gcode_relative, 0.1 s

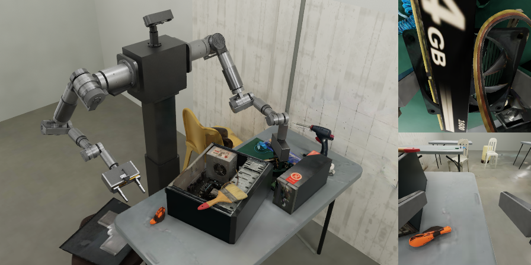R 381 -429 185, 94 -3 -33, -2 -100 1, 80. L 563 376 41, -1 0 -100, 86 -52 -1, 74. Camera 1502 -1046 1374, -61 55 -56, 67 74 0

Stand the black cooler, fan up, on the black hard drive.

T2 G91 G1 X-0.5 Y-0.2 Z7.7 A0.0 B0.0 C0.0 S61.8
